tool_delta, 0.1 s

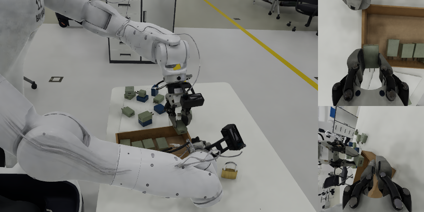R 133 540 589, 18 39 90, 44 79 -43, 0. L 72 529 680, 12 90 -41, -95 -1 -31, 35. Camera 612, 0 55 83, 100 0 0

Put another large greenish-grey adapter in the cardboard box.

R492505500499498501500 L512521501496500511485
